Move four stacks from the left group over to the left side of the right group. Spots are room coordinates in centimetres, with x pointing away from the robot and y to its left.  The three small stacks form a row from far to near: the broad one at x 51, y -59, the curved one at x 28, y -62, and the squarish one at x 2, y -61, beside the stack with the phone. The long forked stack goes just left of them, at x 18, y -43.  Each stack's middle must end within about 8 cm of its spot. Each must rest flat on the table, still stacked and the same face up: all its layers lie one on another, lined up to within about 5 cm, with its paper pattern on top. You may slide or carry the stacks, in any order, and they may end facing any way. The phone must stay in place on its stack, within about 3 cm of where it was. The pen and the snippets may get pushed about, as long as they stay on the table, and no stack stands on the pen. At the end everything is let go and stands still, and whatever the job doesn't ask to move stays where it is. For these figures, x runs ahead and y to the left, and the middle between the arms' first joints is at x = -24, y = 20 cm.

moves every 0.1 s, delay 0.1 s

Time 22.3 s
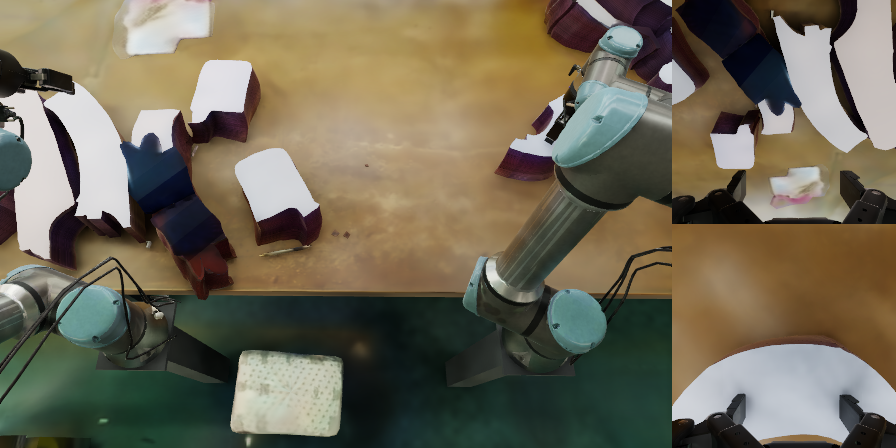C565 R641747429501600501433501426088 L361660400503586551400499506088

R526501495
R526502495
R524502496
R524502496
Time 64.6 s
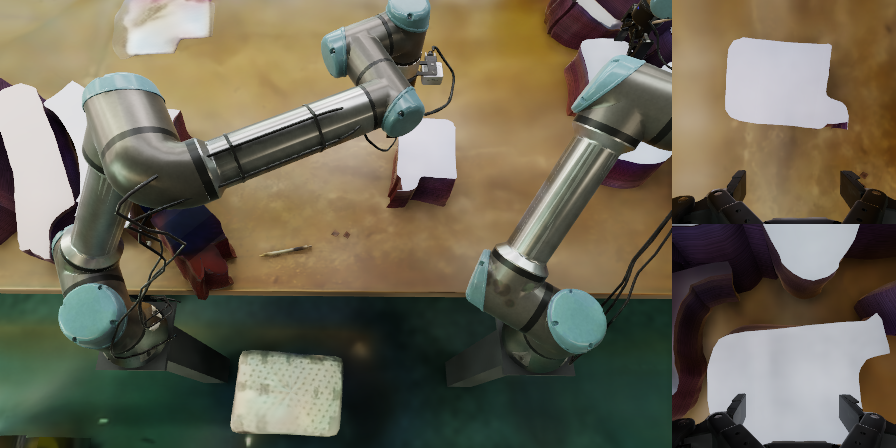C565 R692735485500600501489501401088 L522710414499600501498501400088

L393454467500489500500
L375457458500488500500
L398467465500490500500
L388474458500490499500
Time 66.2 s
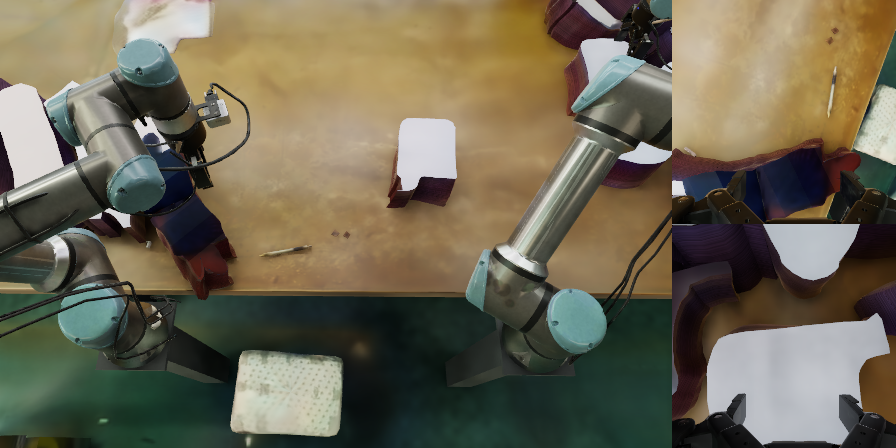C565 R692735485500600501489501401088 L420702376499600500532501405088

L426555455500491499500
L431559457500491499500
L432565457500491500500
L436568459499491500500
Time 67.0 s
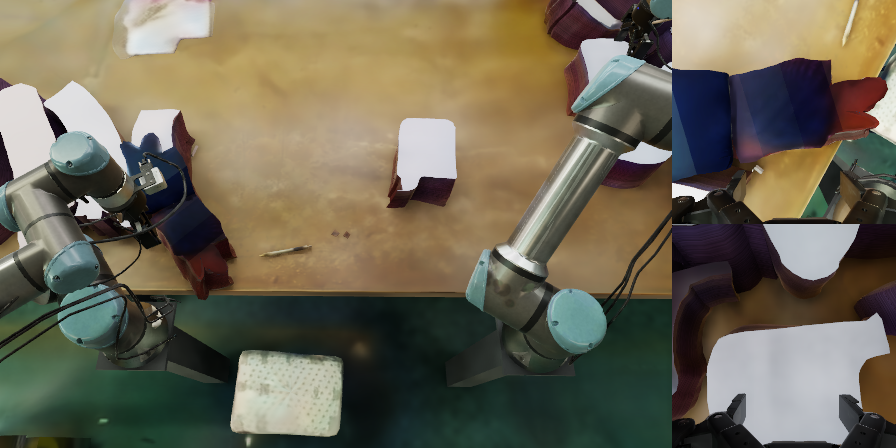C565 R692735485500600501489501401087 L386731357500600500545500411088

L485523490
L491514494
L495507497
L498504499
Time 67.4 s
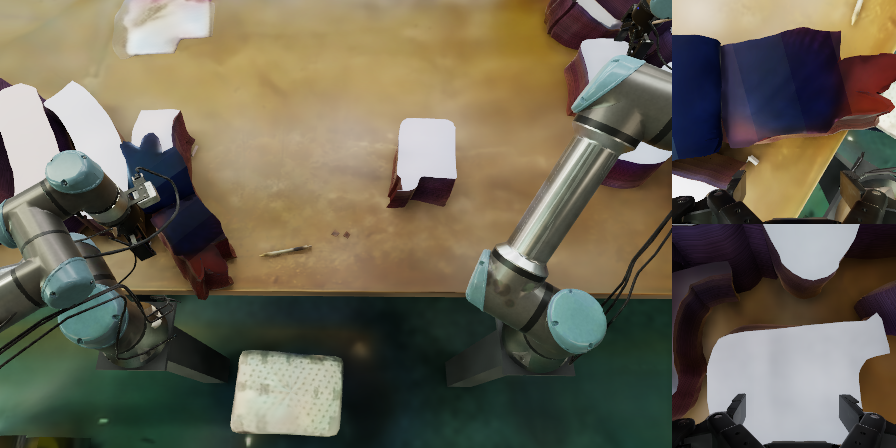C565 R692735485500600501489501401087 L381737354500600500547500412088

L499502500
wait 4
R490500502
R461499506
R417497510
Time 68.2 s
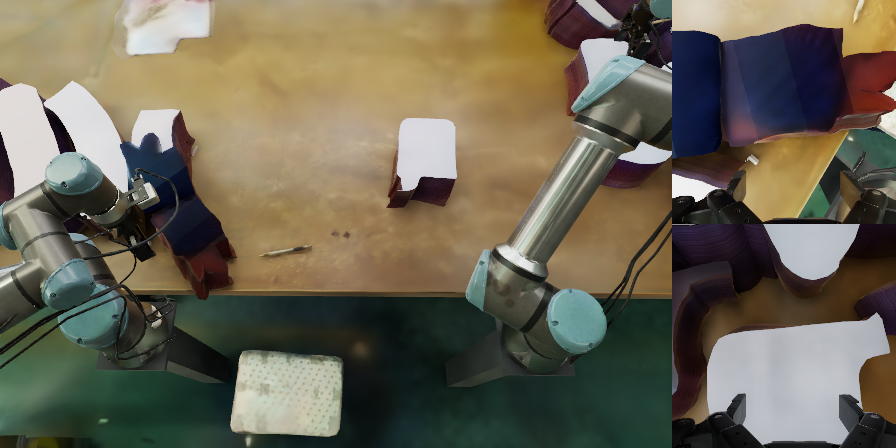C565 R691735485500600501489501401087 L381738354500600500548500412088

R366494509
R381494507
R343494498
R380496495
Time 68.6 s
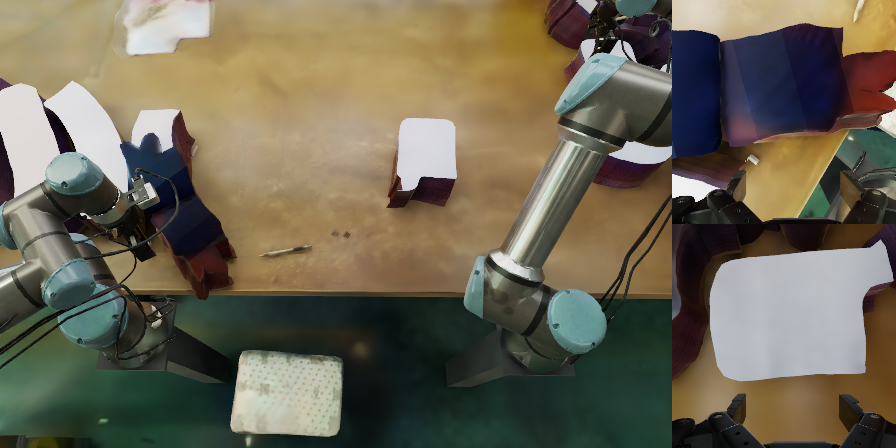C565 R666735488499600501489501401087 L381738354500600500548500412088

R341496481499501500500
R377497482
R336498462
R373498467
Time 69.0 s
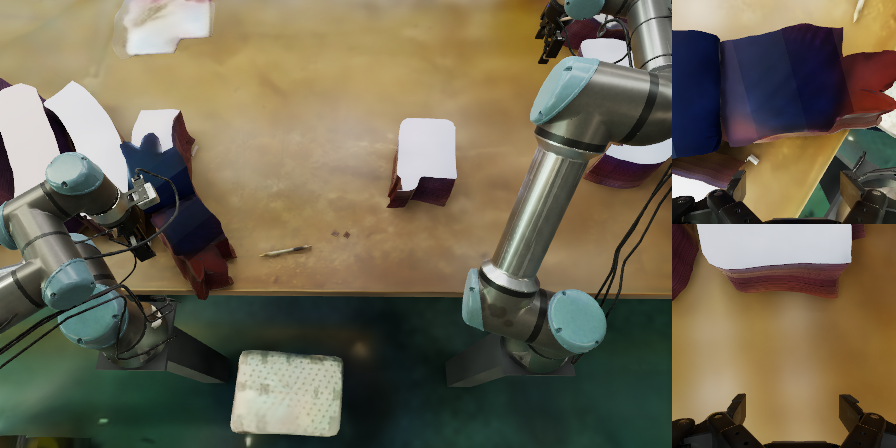C565 R632734487499600500488500401087 L381738354500600500548500412088

R337500442
R376500451
R347502424
R384502438
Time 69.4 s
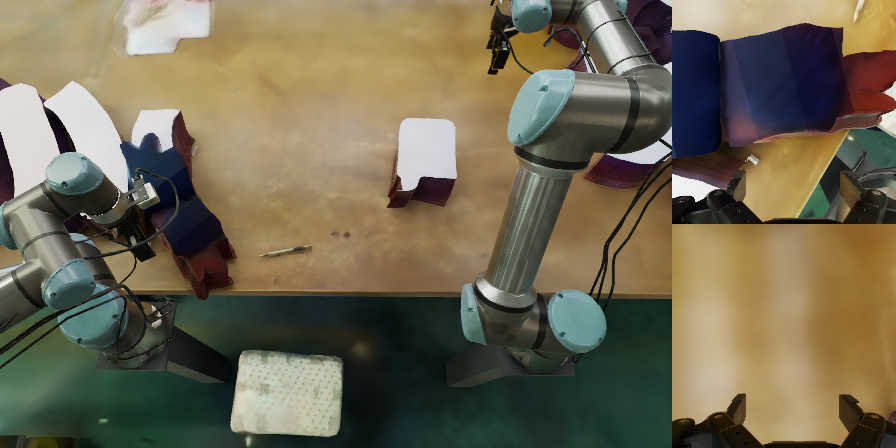C565 R597734478499600500488500401087 L381738354500600500548500412088

R363504411
R398503429
R384506404
R415504425
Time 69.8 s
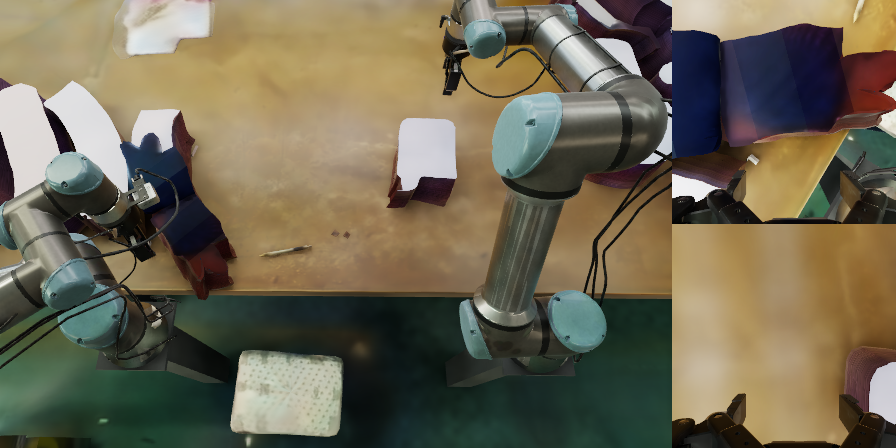C565 R565735461499600500488499401087 L381738354500600500548500412088

R407506406500501499500
R410508397
R430506416
R439507418
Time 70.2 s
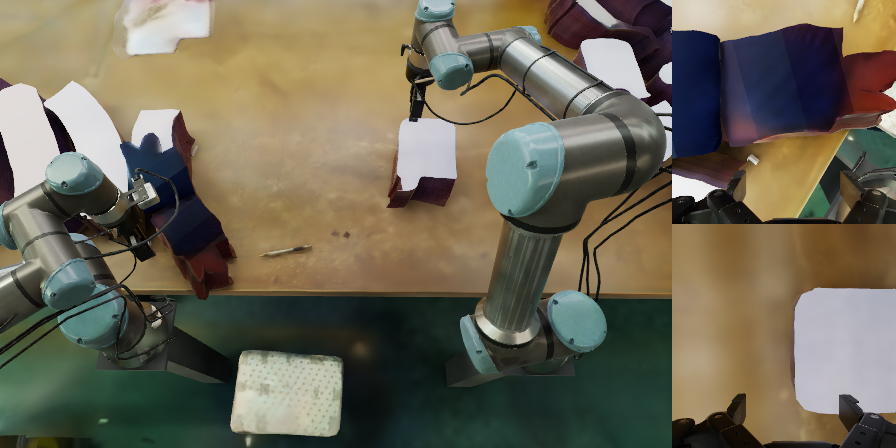C565 R542737440500600499487499401087 L381738354500600500548500412088

R457505436
R471503455
R483502472
R491501485
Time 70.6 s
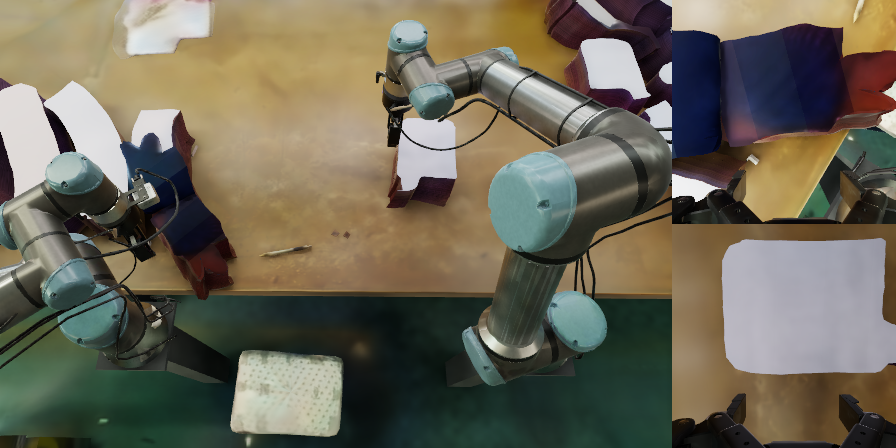C565 R529738424500600499487499401087 L381738354500600500548500412088

R496500492
R499500496
hold
hold
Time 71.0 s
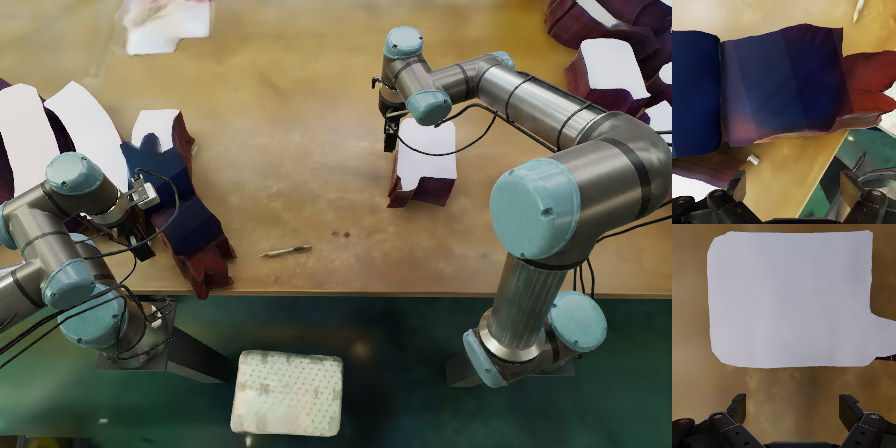C565 R527738422500600499487499401087 L381738354500600500548500412088

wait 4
R501505501500501500500 L499506500
R501511501 L498511501500502500500
R502517502500502500500 L497517502
R502521502 L496520503
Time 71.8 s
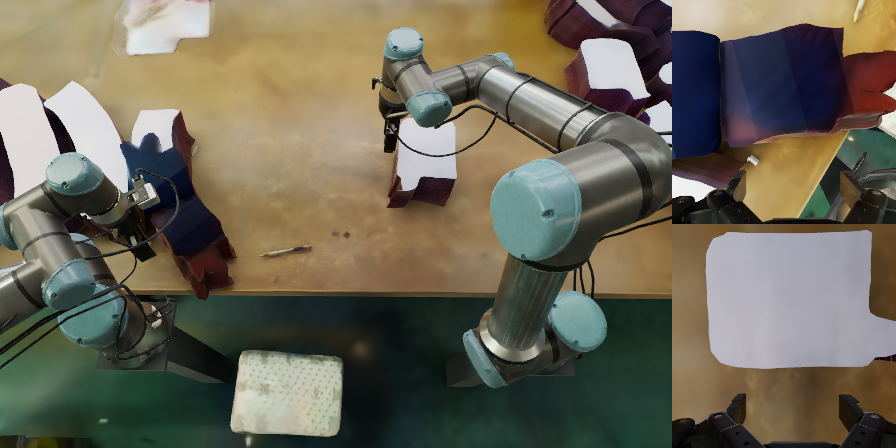C565 R528739422500600500487500401087 L381739354500600500547500412088

R502522501 L497523502
R501522501 L497524502
R501522500 L498525501
R501522500 L498526500
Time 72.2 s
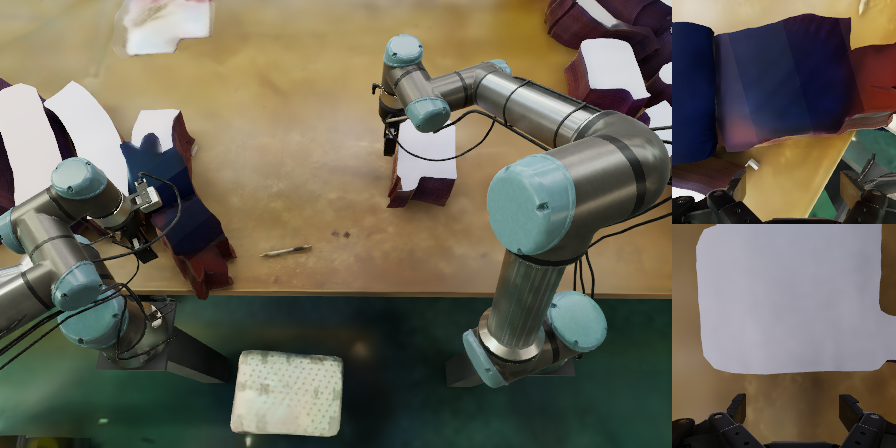C565 R528744422500600500485500401087 L380744355500600500546500411088

R501523500 L499526500
R500523500 L499526499
R500523500 L499526499
R500518500 L499521499
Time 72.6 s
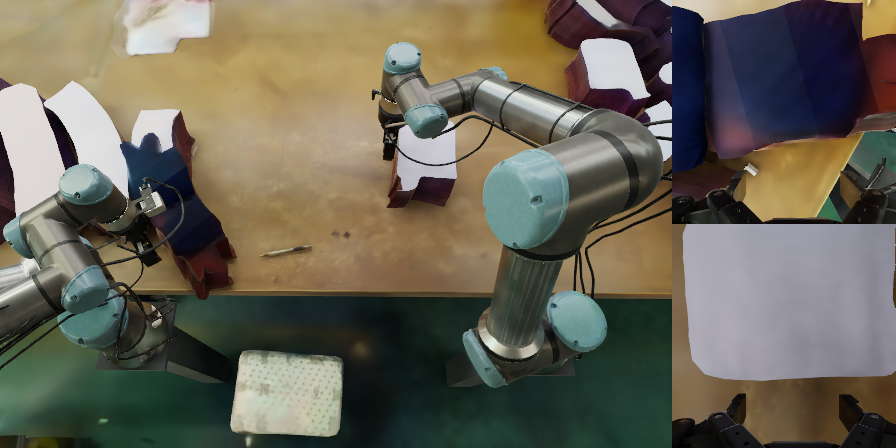C565 R528749422500600500485500401087 L380750355500600500546500411088

R501519500 L499521500
R501520500 L500522500
R501523500 L500523500
R501523500 L500523500
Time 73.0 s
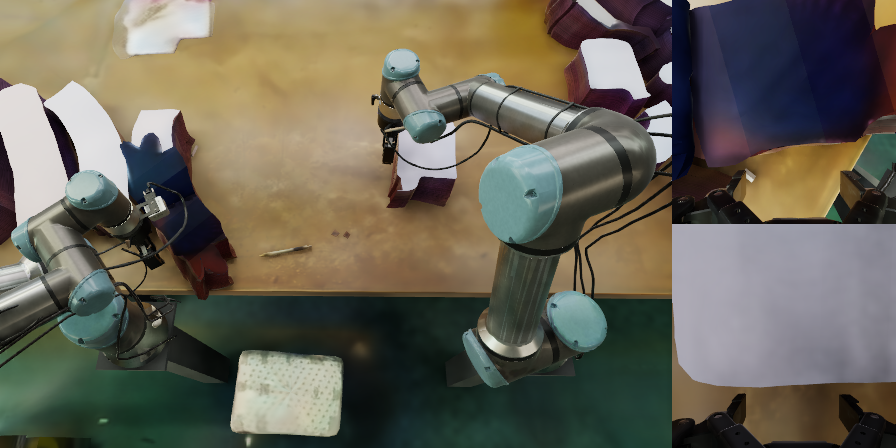C565 R528753422500600500485500401087 L380755355500600500546500411088

R504521499 L502521501
R507519499 L505519502
R509515499 L508514504
R511511499 L511510506
